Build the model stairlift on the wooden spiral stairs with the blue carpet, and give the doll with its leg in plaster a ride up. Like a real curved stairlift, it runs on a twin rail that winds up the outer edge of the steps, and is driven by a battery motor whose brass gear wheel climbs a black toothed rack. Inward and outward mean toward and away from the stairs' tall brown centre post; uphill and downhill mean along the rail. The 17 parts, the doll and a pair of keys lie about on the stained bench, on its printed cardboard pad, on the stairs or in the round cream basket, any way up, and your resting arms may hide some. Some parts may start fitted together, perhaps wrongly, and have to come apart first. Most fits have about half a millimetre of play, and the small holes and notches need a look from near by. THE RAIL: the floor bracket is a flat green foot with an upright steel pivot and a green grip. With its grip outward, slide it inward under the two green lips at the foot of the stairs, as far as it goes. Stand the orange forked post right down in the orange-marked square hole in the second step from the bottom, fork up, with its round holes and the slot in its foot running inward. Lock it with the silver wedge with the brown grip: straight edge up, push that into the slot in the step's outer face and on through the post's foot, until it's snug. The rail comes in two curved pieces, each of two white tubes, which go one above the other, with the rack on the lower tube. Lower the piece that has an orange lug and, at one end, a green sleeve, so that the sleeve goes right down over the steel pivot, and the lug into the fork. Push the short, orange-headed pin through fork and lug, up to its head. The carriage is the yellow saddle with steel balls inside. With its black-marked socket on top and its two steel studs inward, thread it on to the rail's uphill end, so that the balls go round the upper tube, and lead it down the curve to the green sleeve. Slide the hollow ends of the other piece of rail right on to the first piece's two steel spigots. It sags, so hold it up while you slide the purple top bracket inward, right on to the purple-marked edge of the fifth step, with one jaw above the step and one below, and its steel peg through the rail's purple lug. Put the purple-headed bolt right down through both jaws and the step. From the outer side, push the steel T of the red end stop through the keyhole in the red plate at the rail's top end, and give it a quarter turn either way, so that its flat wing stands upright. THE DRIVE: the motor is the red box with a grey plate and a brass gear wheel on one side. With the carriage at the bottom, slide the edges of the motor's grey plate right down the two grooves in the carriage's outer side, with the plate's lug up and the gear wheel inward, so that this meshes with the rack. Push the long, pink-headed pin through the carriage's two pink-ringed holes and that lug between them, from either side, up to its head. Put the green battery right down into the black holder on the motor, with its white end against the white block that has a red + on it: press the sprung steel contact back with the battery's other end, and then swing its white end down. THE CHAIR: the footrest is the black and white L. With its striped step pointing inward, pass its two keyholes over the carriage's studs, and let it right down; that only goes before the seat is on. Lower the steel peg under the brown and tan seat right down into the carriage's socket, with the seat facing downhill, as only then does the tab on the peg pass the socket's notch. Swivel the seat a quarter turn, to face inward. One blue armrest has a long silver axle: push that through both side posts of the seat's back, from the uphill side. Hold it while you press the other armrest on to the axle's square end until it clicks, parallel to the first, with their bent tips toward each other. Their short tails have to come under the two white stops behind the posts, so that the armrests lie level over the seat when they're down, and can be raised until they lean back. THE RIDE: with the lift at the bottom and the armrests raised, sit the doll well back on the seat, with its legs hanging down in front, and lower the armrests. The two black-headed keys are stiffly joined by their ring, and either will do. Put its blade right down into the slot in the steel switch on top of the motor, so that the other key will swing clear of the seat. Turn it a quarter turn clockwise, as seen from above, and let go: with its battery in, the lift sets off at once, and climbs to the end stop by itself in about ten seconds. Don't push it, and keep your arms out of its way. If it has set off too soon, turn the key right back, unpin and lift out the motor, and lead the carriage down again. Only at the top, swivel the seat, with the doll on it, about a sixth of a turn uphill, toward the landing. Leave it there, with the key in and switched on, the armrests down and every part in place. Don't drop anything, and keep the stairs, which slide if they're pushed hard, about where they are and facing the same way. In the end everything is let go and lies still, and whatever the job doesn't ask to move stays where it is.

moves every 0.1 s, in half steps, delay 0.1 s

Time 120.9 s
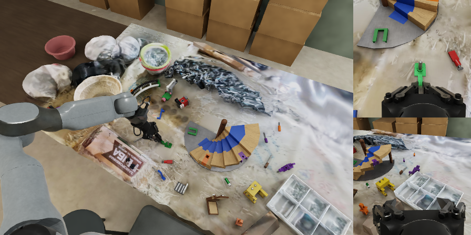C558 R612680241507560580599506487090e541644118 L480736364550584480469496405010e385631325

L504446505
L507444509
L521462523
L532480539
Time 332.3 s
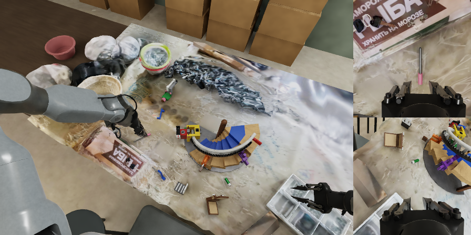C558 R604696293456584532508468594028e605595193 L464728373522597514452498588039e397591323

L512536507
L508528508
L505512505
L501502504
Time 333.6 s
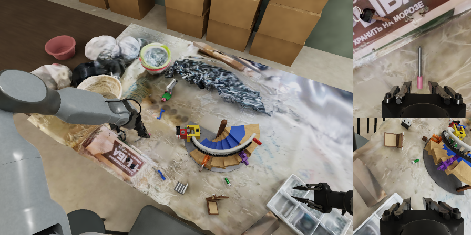C558 R604696293456584532508468594028e605595193 L466735374521597514452498588026e401595326

L500500500500500500474
L498500501500500500491
L498500501500500500491
L498500501500500500490
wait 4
L500482500
L500464500
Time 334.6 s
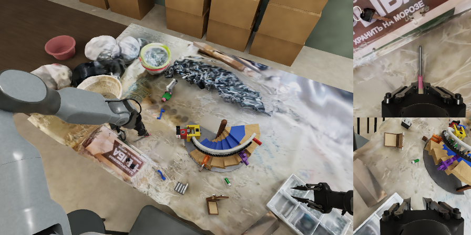C558 R604696293456584532508468594028e605595193 L466734374521597514452498588010e401594326

L504450501
L504446499499498498491
L517458508498490494491
L527474513496484493491
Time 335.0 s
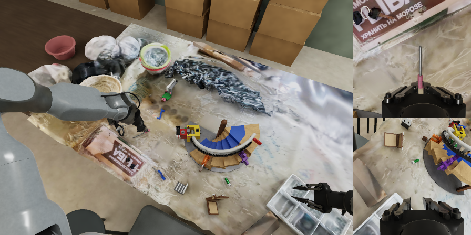C558 R604696293456584532508468594028e605595193 L467725375522597514450499587010e399591323

L546482529495472489491
L562482543493462483491
L572482548492458479491
L575482553492456479491
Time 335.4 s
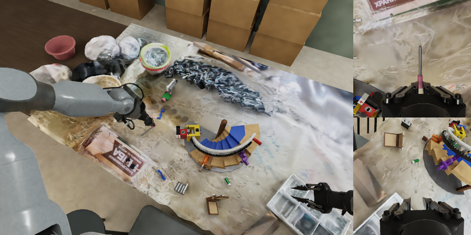C558 R604696293456584532508468594028e605595193 L476720382528595515432509573010e400592325

L577482553490456480491
L580482554488456479491
L580482554488456479491
L579482552488454479491
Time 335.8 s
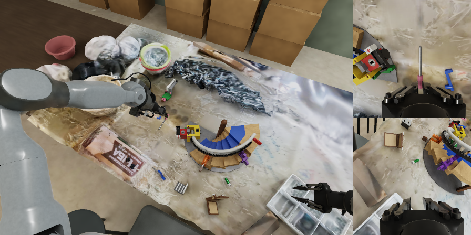C558 R604696293456584532508468594028e605595193 L491716393537591518415526545010e406597329

L581486546486456479491
L580490540484456480491
L568496528486462481491
L559498519489470484491
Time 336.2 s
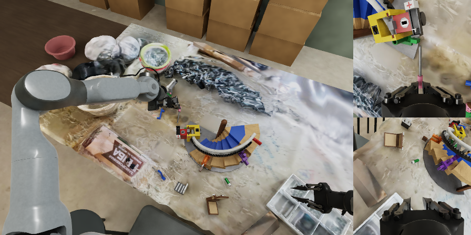C558 R604696293456584532508468594028e605595193 L506714403544587522410542513010e414602332

L539504497491480490491
L529502484494488493491
L513504471496494499491
L508504462
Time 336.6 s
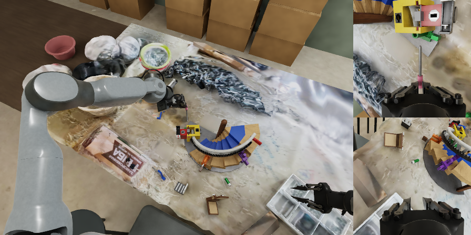C558 R604696293456584532508468594028e605595193 L512714402546585524412548497010e417605333

L505500474e487502499
L503500487e489504499
L503502495
L504502493
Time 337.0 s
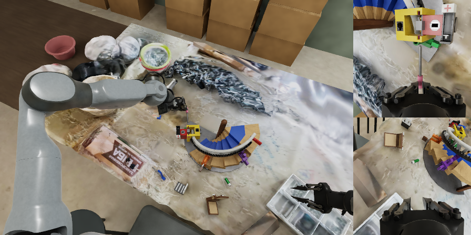C558 R604696293456584532508468594028e605595193 L512714400546585524412548497010e416605333

L503502495
L503502495
L503502495
L503502495
L503502495
L503502495
L503502495
L503502495
L501500498
hold
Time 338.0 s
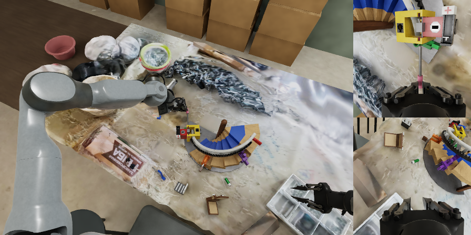C558 R604696293456584532508468594028e605595193 L513714399546586524412548497010e416605333

hold
L501500496501500498490
L500500492
L499500490
L500498492499502498490
L501498487
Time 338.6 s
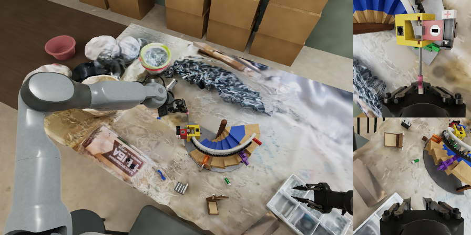C558 R604696293456584532508468594028e605595193 L513714398547585524413549498010e415605333

L499498484
L500500479
L498500480
L497500482
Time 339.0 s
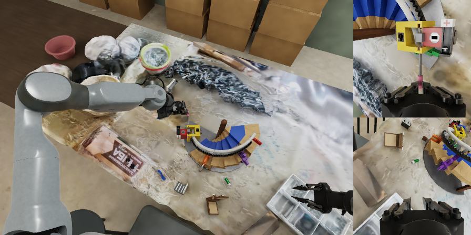C558 R604696293456584532508468594028e605595193 L513714394548585523413550498010e414604333

L498500484
L498500492
hold
hold
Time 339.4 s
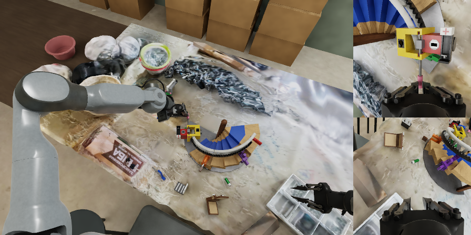C558 R604696293456584532508468594028e605595193 L514714392548585523413550498010e413604332

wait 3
L498500492498498501508
L499500484
L502500477496500499500
L503500474494502500500
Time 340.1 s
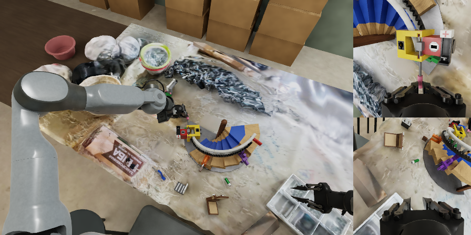C558 R604696293456584532508468594028e605595193 L513714389548585522413549497011e412603332

L502500479
L505500480
L503500482
L503500482
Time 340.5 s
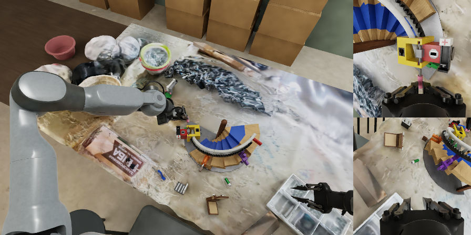C558 R604696293456584532508468594028e605595193 L513714386547585521413549497011e411603332

L502500485
L503500487
L502500491
L502500493
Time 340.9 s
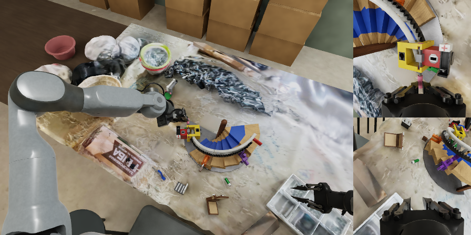C558 R604696293456584532508468594028e605595193 L513714384548585521413549497011e411603332

L501500496
hold
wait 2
L501500496496500499500
L502500491
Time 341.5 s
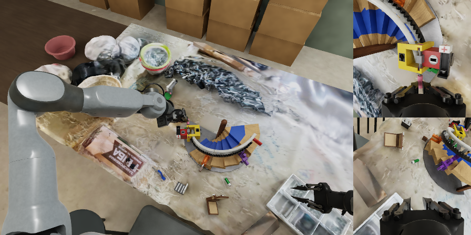C558 R604696293456584532508468594028e605595193 L513714384548586520413549496011e411603332

L502500493
L501500489496500499500
L501500487
L501500489
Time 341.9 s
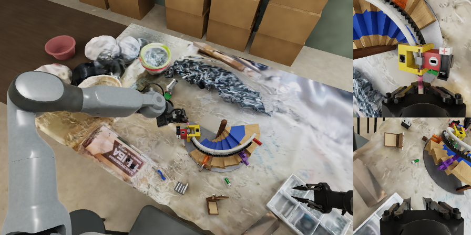C558 R604696293456584532508468594028e605595193 L513714382548586518413550495011e410603332

L502500493
hold
hold
hold
L502500499500500500514
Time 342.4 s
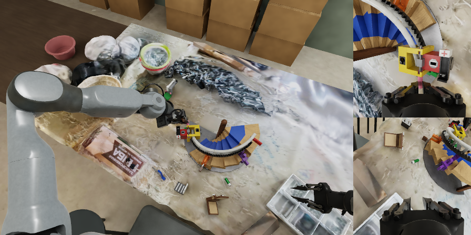C558 R604696293456584532508468594028e605595193 L513714382548586518413550495011e410603331

L502500499500500500513
L500500500500502500509
hold
hold
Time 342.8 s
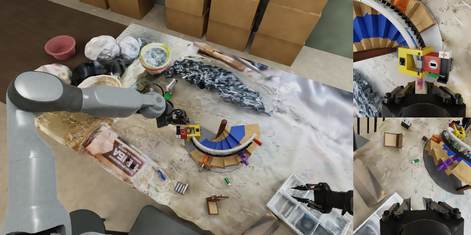C558 R604696293456584532508468594028e605595193 L513715381548586517413549495022e410603331

hold
hold
hold
hold
R488510503499508504500 L491484496
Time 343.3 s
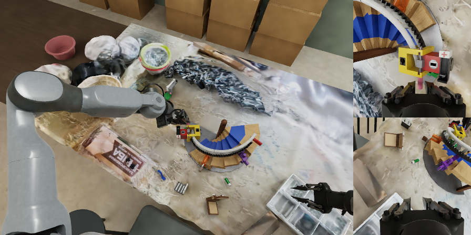C558 R604696293456584532508468594028e605595193 L513714382548586518413550495022e409602331

R476518509496514509500 L479466491
R449538512493528521500 L465452485498498501500
R435554519489538526500e512538492 L455450480494498500500
R418566513486542531500e514544492 L437460476485496500500
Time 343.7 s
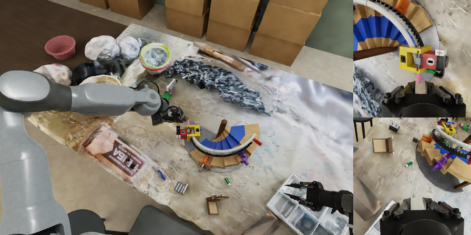C558 R597702297454580538530474592028e606598193 L507706379548586516413549494022e401599327

R412562519488546532500 L421472477479492500500
R413564514486548533500 L401478474475490501500
R412564512486546531500 L391478468471490500500
R411562509484548532500 L387476469470488498500
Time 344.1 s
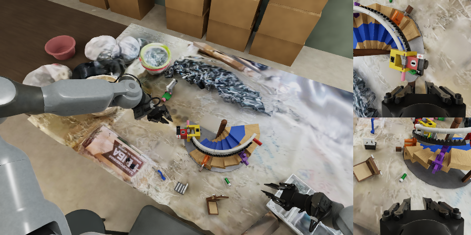C558 R581714302453573549565492576028e608605192 L487702374547588503414547480022e386599320

R408560505484548532500 L388476471472488497500e408532445
R418552503485542527500e509538504 L404478475477490498500e422536451
R427546498486536523500e508534506 L420480481481492497500
R446528499492526515500 L445484489487494497500
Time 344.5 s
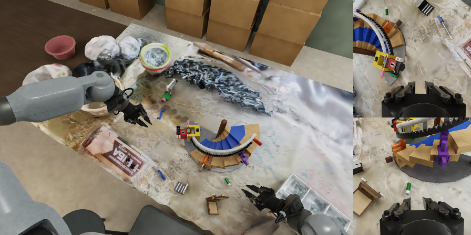C558 R568723304456570556584510553028e610610194 L469699369548587492416543467022e372603311

R459522495493516510500 L461492494491494498500
R481508499497508505500 L484494496
R491504498 L494498500
hold
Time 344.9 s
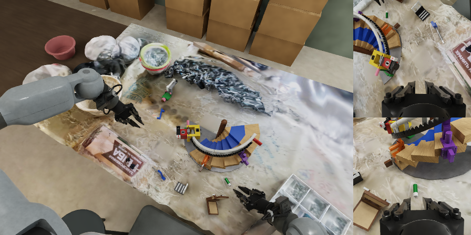C558 R562727304458570558588517543028e610613195 L462697367549586489417542462022e367606307

hold
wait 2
R492510508
R488522518498500501500
R483534521
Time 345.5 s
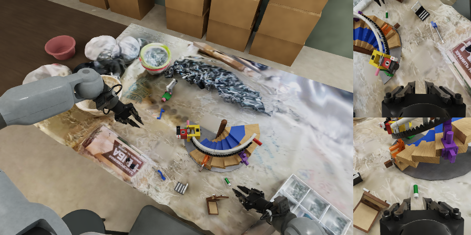C558 R561728306458570558589517543028e610613199 L462697367549586488417542462022e366606307

R482536524
R482532518
R485526515
R494514508
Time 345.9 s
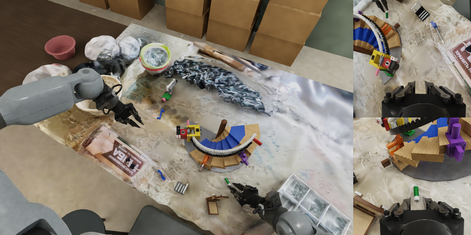C558 R558733310458570558589517543028e611614207 L462697367549586488417542462022e366606307

R499506502
hold
hold
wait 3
R500500500499498498472
